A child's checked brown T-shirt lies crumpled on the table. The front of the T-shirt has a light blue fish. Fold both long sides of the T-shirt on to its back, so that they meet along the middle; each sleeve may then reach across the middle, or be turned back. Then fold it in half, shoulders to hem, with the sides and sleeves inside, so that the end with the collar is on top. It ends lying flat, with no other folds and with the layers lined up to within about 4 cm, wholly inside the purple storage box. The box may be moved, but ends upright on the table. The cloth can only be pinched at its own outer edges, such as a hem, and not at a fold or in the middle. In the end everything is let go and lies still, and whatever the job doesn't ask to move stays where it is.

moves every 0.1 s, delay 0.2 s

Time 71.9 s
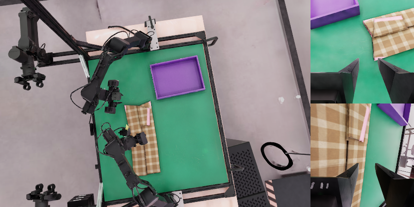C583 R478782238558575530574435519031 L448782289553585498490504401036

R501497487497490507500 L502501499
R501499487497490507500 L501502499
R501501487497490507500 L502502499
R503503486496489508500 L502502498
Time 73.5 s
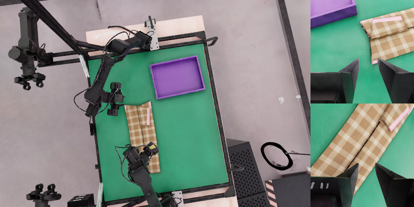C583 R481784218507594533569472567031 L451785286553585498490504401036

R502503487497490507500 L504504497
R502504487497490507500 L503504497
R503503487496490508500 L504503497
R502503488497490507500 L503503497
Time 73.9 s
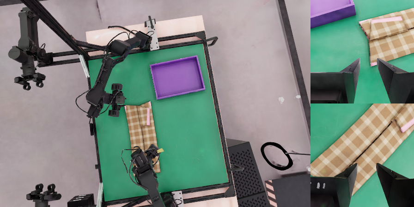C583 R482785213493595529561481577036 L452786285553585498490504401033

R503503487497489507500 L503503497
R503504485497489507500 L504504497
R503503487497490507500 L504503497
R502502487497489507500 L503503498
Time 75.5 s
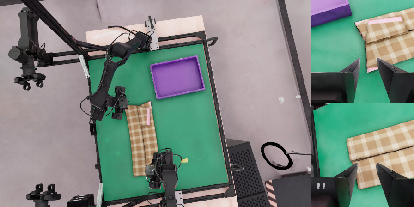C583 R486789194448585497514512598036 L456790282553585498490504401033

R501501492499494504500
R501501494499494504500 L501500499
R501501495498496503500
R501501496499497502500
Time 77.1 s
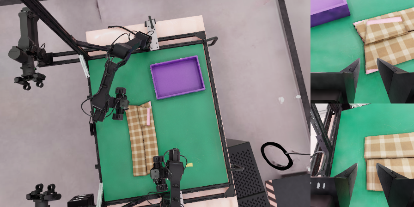C583 R488790185437575478488519598036 L457791281553585498489504401033

hold
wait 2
R499504499 L501505499
R498508500 L502509499500499500500
R497509500 L502511500
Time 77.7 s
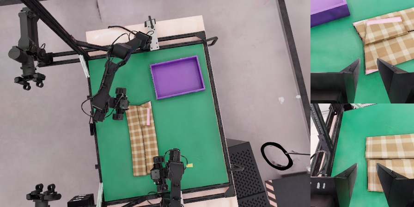C583 R487791185437574477488519597036 L457791281553585498490505401033

R497507501 L502509499
R499504501 L501506499500499500500
R500505500500501500500 L501505500
R499506499 L501506500
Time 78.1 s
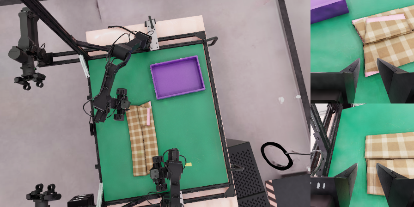C583 R487793185437574477488519597036 L458794280553585498490504401033

R499506500 L500507500
R499505501 L501506499
R499505501 L501506500
R499505500 L501506500
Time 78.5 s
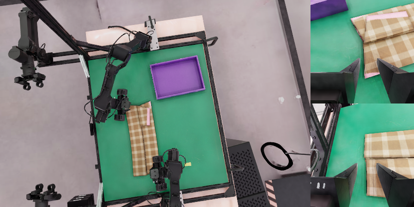C583 R486796185437574478488519597036 L458797280553585499491504401033

R499504500 L500505500500499500500
R500504500 L500505500
R500505500 L500504500
R500505500 L500505500
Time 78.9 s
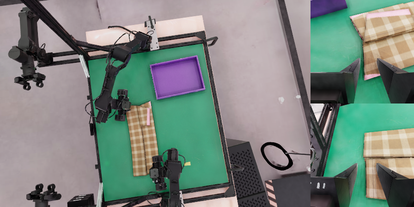C583 R486797185437574478488519597036 L458799280553585499491504400033

R500505500 L501506501
R500505500 L500505499
R500505500 L500505500
R500504500 L500504500
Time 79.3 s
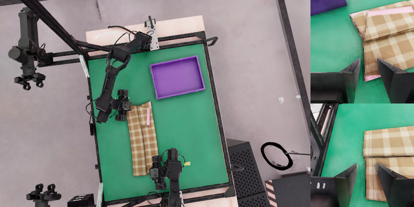C583 R486799185437574478488519597036 L458800280553585499491504400033

R500502500 L500502500
hold
hold
hold
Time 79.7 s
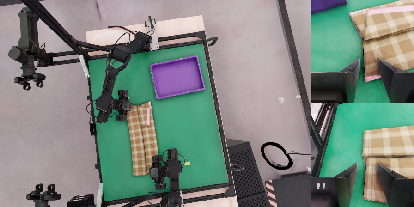C583 R486800185436574478489519598036 L458801280553585499491504400033

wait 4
R500503499 L499503500
R500505499 L500504500
R500504499 L500504501
R500503498 L501503501
R501503498 L500502501
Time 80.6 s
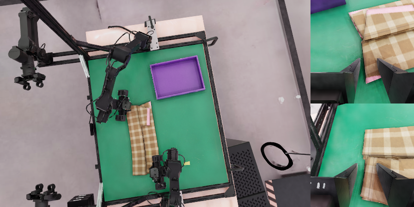C583 R485800185435573479489518598036 L458801280553585498491503400033

R502502499 L500502501
R501502498 L500503501
R501502498 L501502500
R502502498 L500502501
R502502499 L500502501
R501503498 L500502501
R501503498 L501502501
R501502498 L501502501
R501502498 L500503501
R502502498 L500503501
R502502498 L500502501
R502502499 L500502501
R502502498499500498492 L501501501501499500489
R502500498500501499492 L500498500501500500489
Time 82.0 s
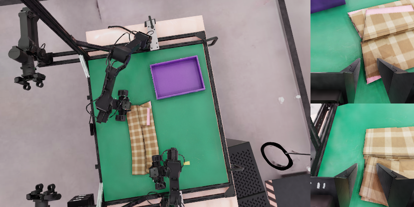C583 R485800185435573479489518598036 L458802280554584498491503400033

R501500498500500499468 L500499500500500500472
R501501499499500499472 L500501501501500500476
R501501499499500499482 L500501500500500500486
R501500501500500499488 L500500499500500500489
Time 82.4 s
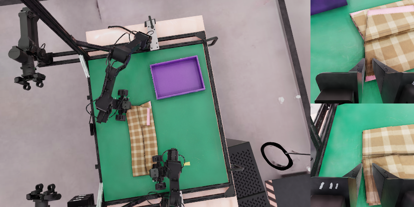C583 R485800185435573479489519598016 L458801281554584499492505400014

R501500501501500499489 L500501500500500500489
R501500501501500500489 L500500499500500500489
hold
hold
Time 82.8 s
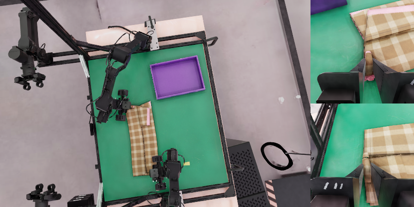C583 R485800184436574478489520597013 L458801281554584500492505400012

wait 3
R500496501 L500494500499499502490
R499492502 L501489501499499503490
R499490503 L502486501499499504490
R499489502 L502484500498499504490
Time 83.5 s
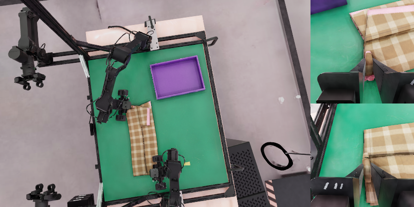C583 R486800185437575479489519598013 L458801280551586500493504400012

R499489501500501500490 L502484501498499504490
R499488502 L502484501498499503490
R499488502 L502484501499499504490
R499488502500501501490 L503484501499499504490
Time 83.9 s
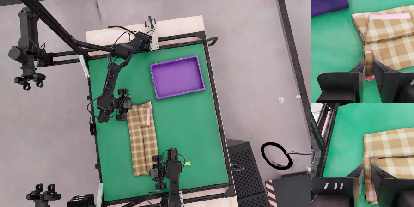C583 R486796186437575479490519598013 L459796280547588499494501400012

R499488502 L502483501499499504490
R499488502 L502483500498499503490
R499492501 L501488500
R499492503500502500490 L503488501499500502490
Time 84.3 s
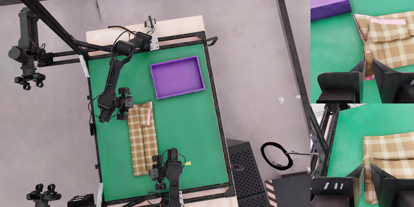C583 R486791187437575480490519598012 L460789281542591498496500400012

R499491504 L505487503499501502490
R499490504501502501490 L506485504499501503490
R499490504501502501490 L506486504
R498490504 L506485504499501502490
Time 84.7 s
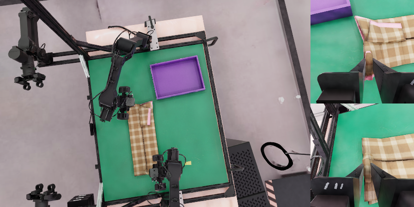C583 R486789188437575481493519598012 L461785281540592497496499400012

R499490505501502500490 L506485504499501502490
R499490503 L506484504499501502490
R499492503 L504488503
R499493504501502501490 L505490504499501501490
